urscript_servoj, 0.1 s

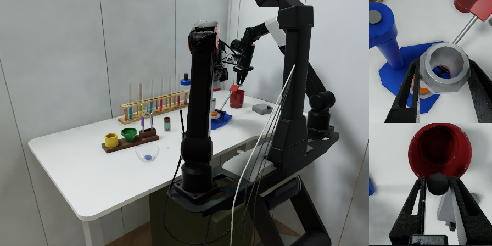R joints -2 128 -112 57 1 -5, 446 -342 139, 21 1 -98, 4 -100 0, 23. L joints -50 117 -75 -13 4 -9, 354 -73 202, 58 -62 -54, -65 -74 15, 42. Camera -496 756 501, 73 -57 -39, -61 -79 0
servoj([-0.0379, 2.2352, -1.9563, 0.9961, 0.0140, -0.0837]) # right
rq_move(193) # right
servoj([-0.8677, 2.0456, -1.3159, -0.2315, 0.0777, -0.1522]) # left
rq_move(142) # left

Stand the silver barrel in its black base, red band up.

servoj([-0.0379, 2.2352, -1.9577, 0.9975, 0.0140, -0.0822]) # right
rq_move(212) # right
servoj([-0.8365, 2.0315, -1.3549, -0.1431, 0.0077, -0.2870]) # left
rq_move(174) # left
